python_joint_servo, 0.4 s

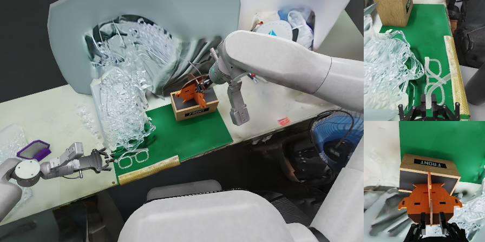R joints 111 40 -103 -100 -16 -47 63, 456 -111 262, 29 11 -95, -34 94 0, 24. L joints -52 87 91 -95 -52 -19 -51, 311 269 70, 18 -81 -55, -97 -24 4, 9. Camera 119 20 844, 37 -5 -93, -15 -99 0
right.servo_j([1.929, 0.693, -1.794, -1.739, -0.275, -0.812, 1.104])
right.gripper.move(0.024)
left.servo_j([-0.909, 1.517, 1.594, -1.652, -0.913, -0.323, -0.892])
left.gripper.move(0.009)

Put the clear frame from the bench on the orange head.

left.servo_j([-0.918, 1.551, 1.587, -1.691, -0.916, -0.308, -0.897])
left.gripper.move(0.000)
